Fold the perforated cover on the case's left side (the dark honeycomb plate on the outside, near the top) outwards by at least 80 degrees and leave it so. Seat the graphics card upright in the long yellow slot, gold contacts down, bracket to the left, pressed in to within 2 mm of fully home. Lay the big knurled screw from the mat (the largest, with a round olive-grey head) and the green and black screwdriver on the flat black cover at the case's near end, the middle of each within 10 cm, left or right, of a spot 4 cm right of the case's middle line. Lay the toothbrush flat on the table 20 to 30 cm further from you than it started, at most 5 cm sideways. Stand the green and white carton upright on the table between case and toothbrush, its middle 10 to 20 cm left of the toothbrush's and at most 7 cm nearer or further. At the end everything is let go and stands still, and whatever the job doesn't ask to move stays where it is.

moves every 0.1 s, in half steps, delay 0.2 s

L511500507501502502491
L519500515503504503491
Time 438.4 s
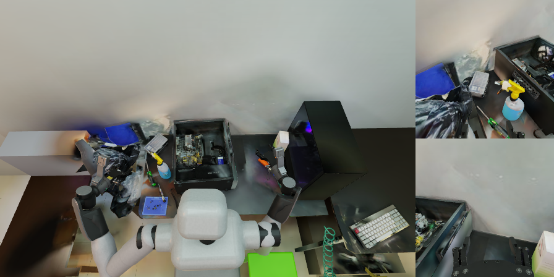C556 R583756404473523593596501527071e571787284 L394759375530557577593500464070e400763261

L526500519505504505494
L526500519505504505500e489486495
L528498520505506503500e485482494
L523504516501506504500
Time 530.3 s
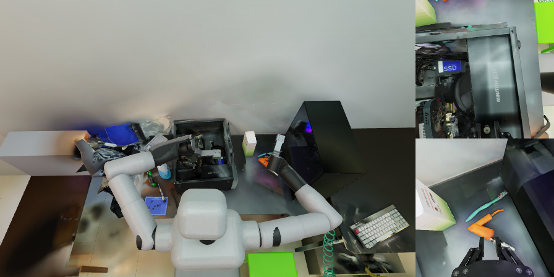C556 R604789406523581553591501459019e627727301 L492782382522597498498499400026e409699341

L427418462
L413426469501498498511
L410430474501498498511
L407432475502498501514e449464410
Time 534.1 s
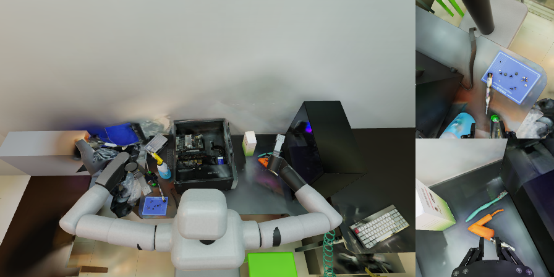C556 R604789406523581553591501459019e627727301 L422798365524597494414518452043e378713297

L483512485e498504491
L493504496e499502496
hold
hold
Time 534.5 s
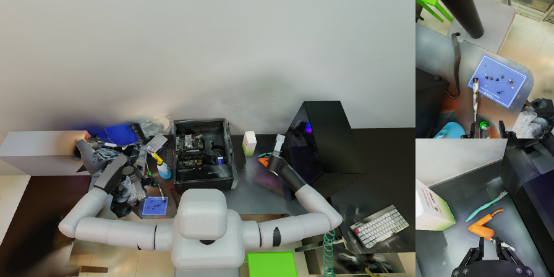C556 R604789406523581553591501459019e627727301 L419801361523597491412516455043e377714295

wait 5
L497508510
L495516517
L496520522
L497520520
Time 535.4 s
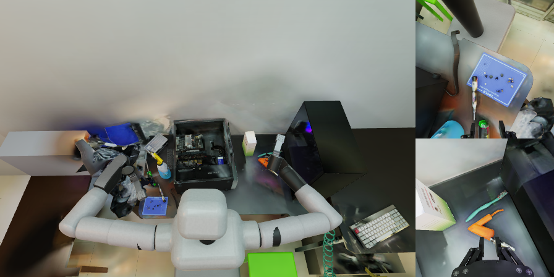C556 R604789406523581553591501459019e627727301 L418802364522597492412517455043e378714297

L496516515
L496516515
L497520520
L497522520
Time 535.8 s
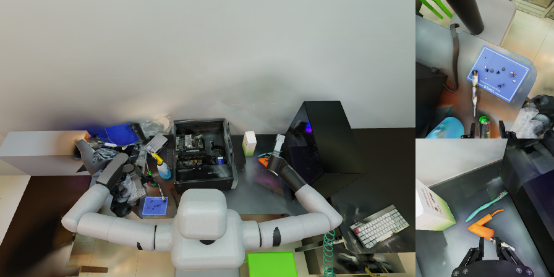C556 R604789406523581553591501459019e627727301 L417805367522597492412517455043e379715301

L497522520
L496516515
L498516516
L497518520
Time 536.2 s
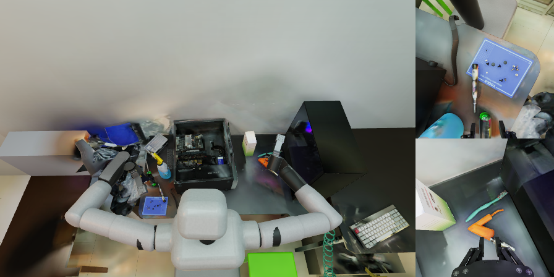C556 R604789406523581553591501459019e627727301 L416809372522597492412516455043e380715306

L497520520
L494522521
L496518515
L498520514
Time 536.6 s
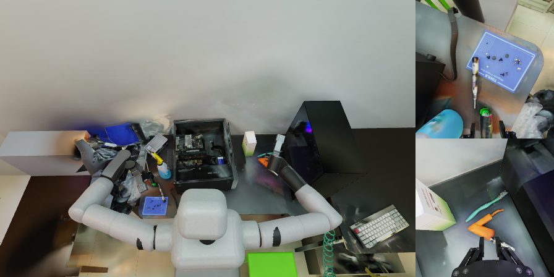C556 R604789406523581553591501459019e627727301 L415812376523597492412517455043e382716310

L500522515
L500526516e513500528
L501520513e512498524
L500522506
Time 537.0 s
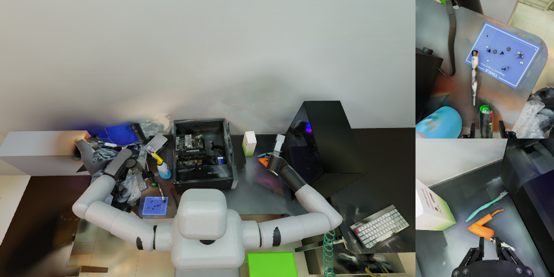C556 R604789406523581553591501459019e627727301 L415817379523597492412517455043e384717314

L505526505
L506532502
L507532498
L507530496
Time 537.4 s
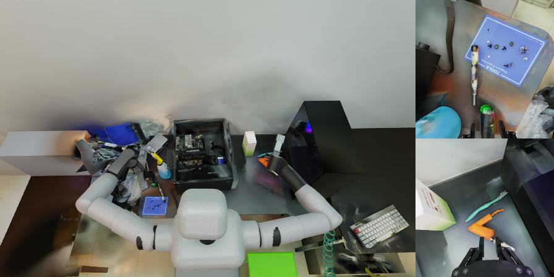C556 R604789406523581553591501459019e627727301 L415821380523597492412517455043e385718318

L507528496
L507520498
L504510499500502500492
L502502501500502500492
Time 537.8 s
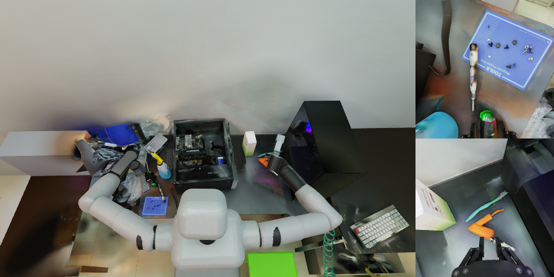C556 R604789406523581553591501459019e627727301 L416826380523597491412516455043e386720319

L502500501500500500484
L502500501500500500484
L502500501500500500484
L502500499501500498484
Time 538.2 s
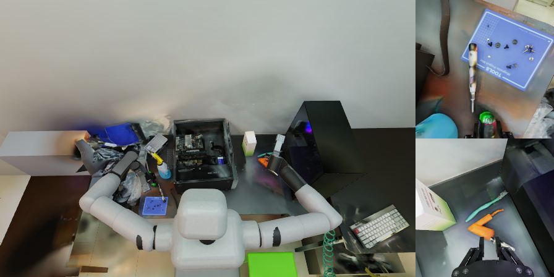C556 R604789406523581553591501459019e627727301 L416826380522597491412516456031e386720319

L502500499501500498492
L502500499500500500492
L502478494500500500492
L503456488
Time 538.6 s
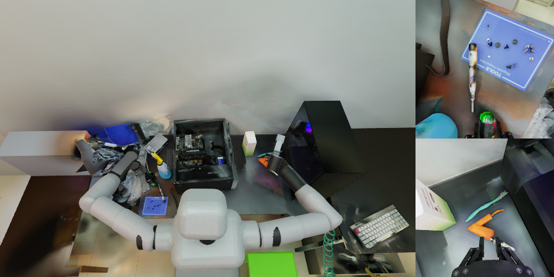C556 R604789406523581553591501459019e627727301 L416826380523597492412517455030e386720318

L503442488
L503440488
L502464492
L502486499
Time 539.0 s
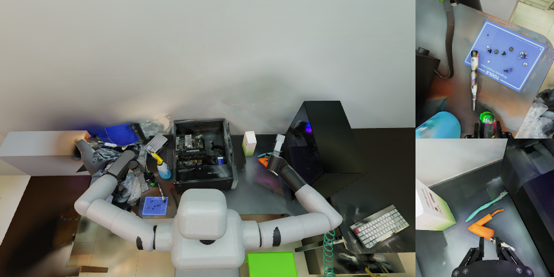C556 R604789406523581553591501459019e627727301 L416817377522597491412516455030e384717315

hold
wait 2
L522458489497492497490
L541418480495482495490
L560402485496474493490
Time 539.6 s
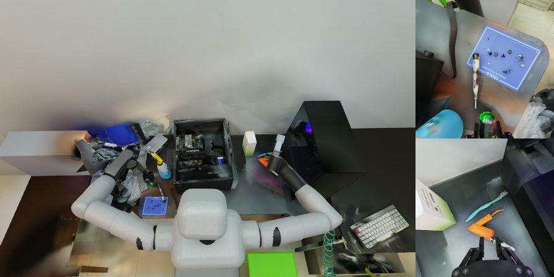C556 R604789406523581553591501459019e627727301 L417813375523597490413516453030e382715312

L570406487494470492490
L577408491494468492490
L578408494494468492490
L582412495494468492490
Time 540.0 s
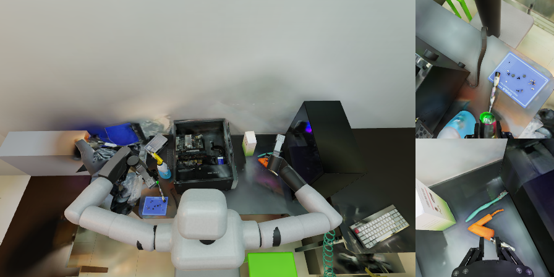C556 R604789406523581553591501459019e627727301 L430795372530595491427517434030e380711306

L582414497494466492490e501470496
L584416495494466492490e504466499
L583416497496468493490
L585418498497470495490
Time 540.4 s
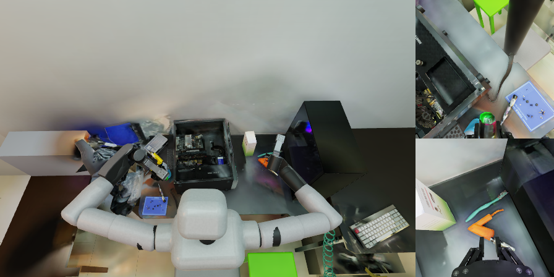C556 R604789406523581553591501459019e627727301 L446778370538592493448515416030e380707305

L585418500499470496490
L590422503505478503490
L592430506510486511490
L571462504507496512490e537438547
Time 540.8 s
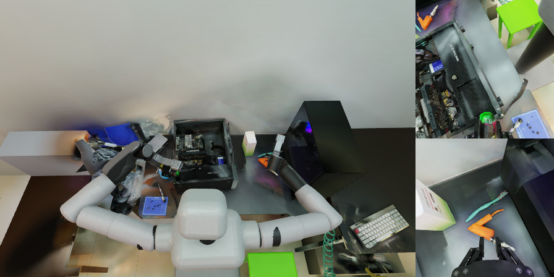C556 R604789406523581553591501459019e627727301 L463762370540591500469514406030e383700308

L544492506506500510490e532450533
L525508507502500509490
L528508505502500509490
L527510507502498509490
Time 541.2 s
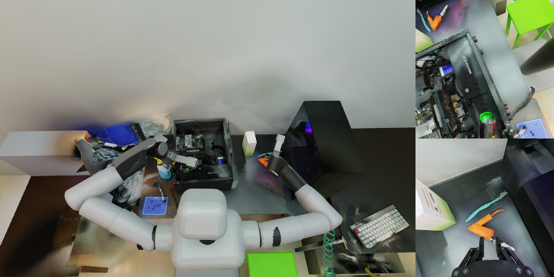C556 R604789406523581553591501459019e627727301 L474758371534594504469515406030e389692316

L529508508502500507490
L529508508502500507490
L525506509500498506490e529474522
L525508507e529476522
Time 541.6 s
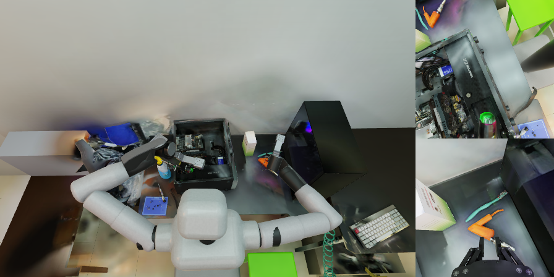C556 R604789406523581553591501459019e627727301 L479760372529596506469515406030e393688321

L525508509501494504490
L525510507499492504490
L530510506497494503490
L529510508497494503490
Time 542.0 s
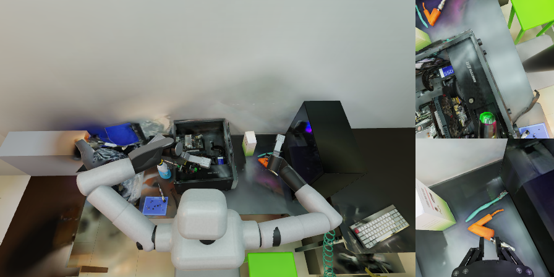C556 R604789406523581553591501459019e627727301 L484762373526596506472513405030e399685326

L530510506
L530510506499494502490
L528508505499494502490
L528508505499494502490
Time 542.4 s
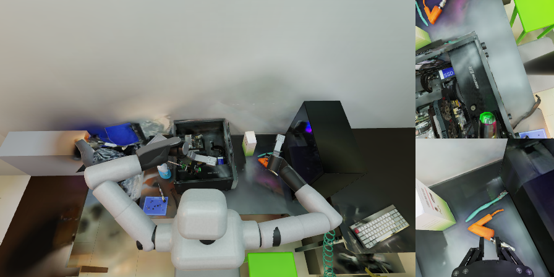C556 R604789406523581553591501459019e627727301 L489764374524597505476511403030e404684331

L530510506498494501490
L530510506498494501490
L530510506498492501490
L531510506498492501490
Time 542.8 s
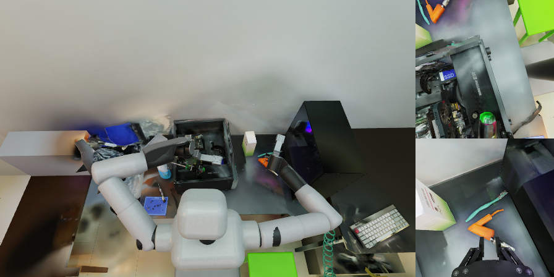C556 R604789406523581553591501459019e627727301 L495766374522597505480509402030e409685336

L531510506498494501490
L530510504498494501490
L528510503498492501490e533492515
L528510505498492501490e536488514
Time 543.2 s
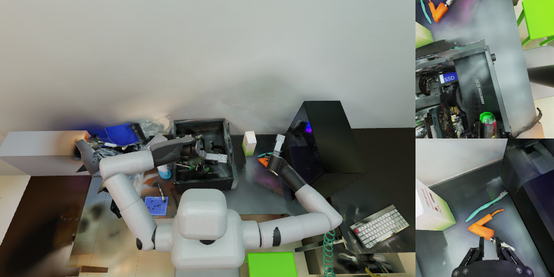C556 R604789406523581553591501459019e627727301 L500768375521598504485507401030e415685340

L525510509499492504490
L527512507499492502490
L530514504498494501490
L530512504498492501490e536492512
